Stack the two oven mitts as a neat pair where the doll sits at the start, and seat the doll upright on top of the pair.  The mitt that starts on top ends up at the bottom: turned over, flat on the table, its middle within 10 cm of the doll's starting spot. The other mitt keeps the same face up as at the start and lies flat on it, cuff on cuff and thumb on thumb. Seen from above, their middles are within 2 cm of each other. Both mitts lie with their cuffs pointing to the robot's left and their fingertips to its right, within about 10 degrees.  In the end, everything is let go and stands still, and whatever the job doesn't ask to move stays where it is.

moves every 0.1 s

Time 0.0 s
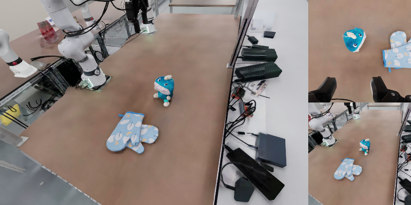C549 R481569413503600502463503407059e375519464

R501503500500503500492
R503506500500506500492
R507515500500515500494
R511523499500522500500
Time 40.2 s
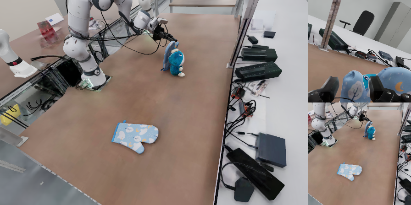C549 R528634512571529435448459425051e417541485

R483476500517526499500
R489476495521531498500
R492478492524535498500
R493481491525536498500
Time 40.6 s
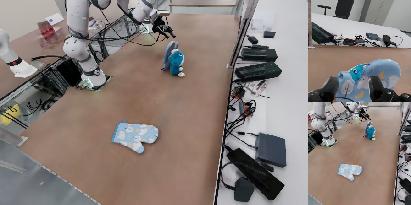C549 R522626511551544426429473435051e415539485

R493485489526537498500
R493488488526538498500
R494492487526538499500
R494495486526539500500
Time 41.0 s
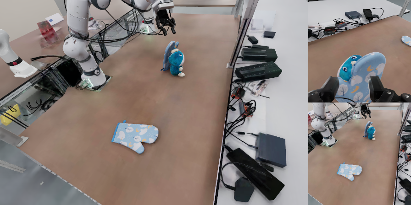C549 R520619507526564427410488458051e416539483

R496499485526539501500
R497502484527539502500
R498504483527539502500
R499506482526539502500
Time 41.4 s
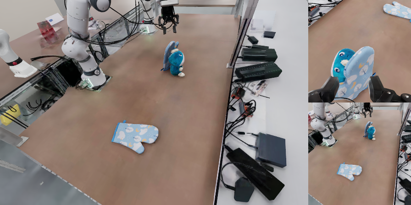C549 R519616502503582443401496488051e418540478

R500507480526539503500
R500508479526539504500
R501509478526539504500
R503510477526539504500
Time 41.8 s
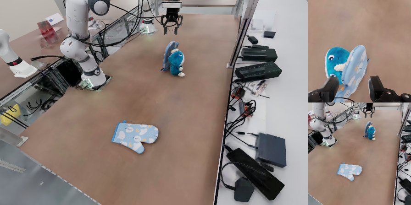C549 R519616494486594470403493521051e419542470

R505511478526539504500
R507512478526538504500
R506511480524535504500
R506511482522533504500
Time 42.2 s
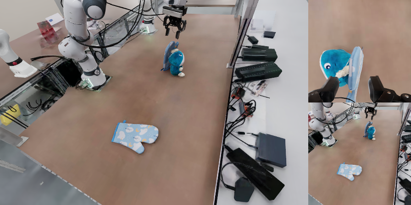C549 R520616486480598502415482549051e419542459

R504510489516526504500
R501511494512520504500
R498511501506513504500
R496511504503508504500
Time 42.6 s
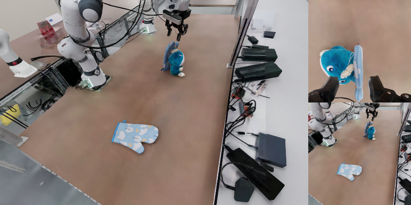C549 R522616482481597518424474559051e418543454

R496511505501506504500
R495511504500505504500
R496510501500505504500
R496510500500504504500
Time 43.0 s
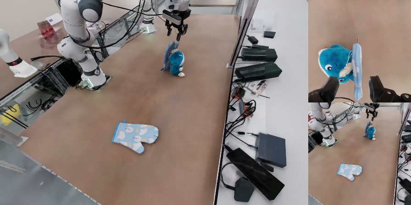C549 R522616484482597519424474560051e418543453

R496510499500504504500
R496510499500504504500
R496510499500504504500
R496510499500504504500
R496510499500504504500
R496509499500504504500
R497507499500503503500
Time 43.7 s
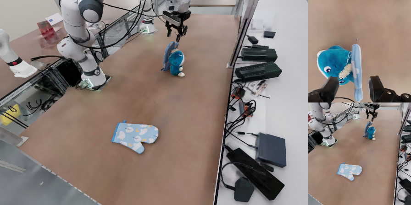C549 R522618484480596519426473562051e418543453

R497504499
R498501499
R498499499
R498499499
R498499499
R498499499
R498499499
R498499499
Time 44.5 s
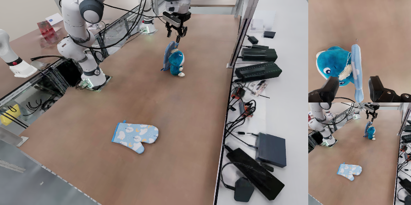C549 R521619484480596519427472563051e418544453

R498499499
R498499499
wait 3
R499504501
R498510502
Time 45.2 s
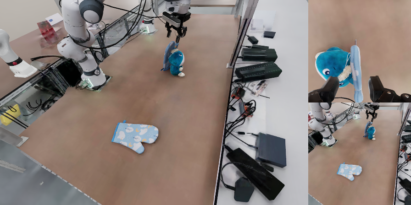C549 R521619484479596519428471563051e418544453

R495520504
R494529506
R495530507
R495528506
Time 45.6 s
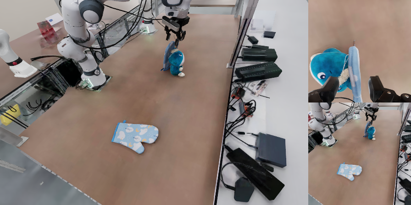C549 R519626485477595520428470562051e418544452

R497518503
R498509501
R500503500499500497460
R501500499499500497460
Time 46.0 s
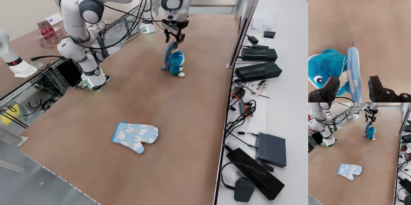C549 R518629486477595520428469562045e418544452

R501500500499500497460
R501500500499500498460
R500501500499500498465
R500501500499500498471
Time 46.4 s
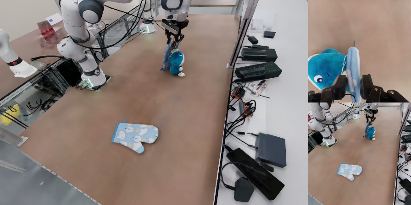C549 R518629486477595520428470562019e418544452

R501501500499500498478
R500501500499500498484
R500502500499500498489
R500503499499500498490
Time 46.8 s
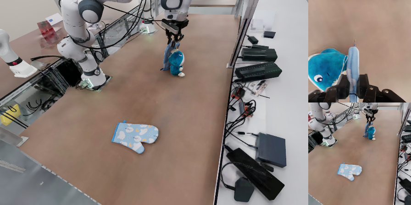C549 R518628486477595520428470562011e418543452

R500503499499500498490
R500503499
R501502499
R501502499
R501502499
R501503499
R501503499
R501503499
R501503499
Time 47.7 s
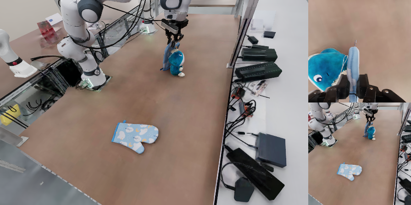C549 R518628486478595520428470563010e417543452

R501503498
R502503499
R502503499
R502503499
R502502499
R502502499
R502502499
R501502499
R501502499
R498498502
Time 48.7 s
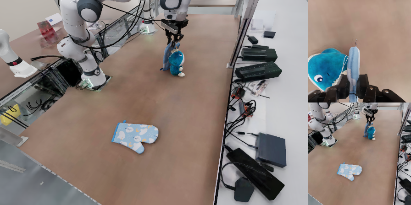C549 R518629486478596519428471563010e417542453

R495494505
R487486509499497498490
R480478512499494498490
R474476508497483494490
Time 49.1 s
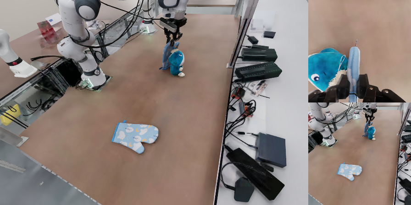C549 R516626488479596518426473561010e414539454

R470476503496473490490
R466480495495466487490
R463484489493462485490
R458487479493460484490
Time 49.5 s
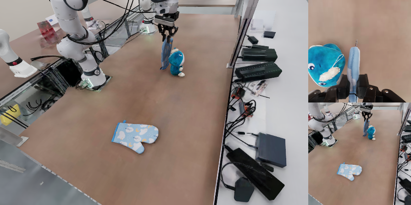C549 R509622488488599510408485537010e401530459

R455489472494459482490
R451491463495460481490
R459493466494471485490
R457493460493471483490
